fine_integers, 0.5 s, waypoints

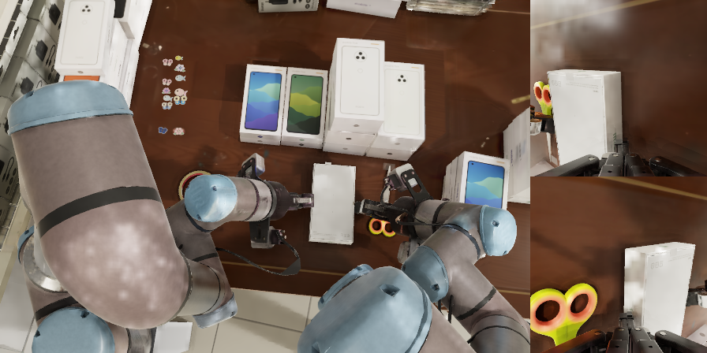R 319 -190 26, 27 57 -78, -1 81 59, 0. L 321 -74 22, 24 -57 -79, 4 82 -58, 0. Camera 63 -15 1015, 29 3 -96, 10 -99 0
31942,-19026,2579,1089,27410,8881,11,32111,-7420,2179,-481,27560,-8854,21

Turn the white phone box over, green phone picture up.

30730,-18637,5008,3901,29257,9492,0,30919,-7317,4746,-3155,29500,-9464,24
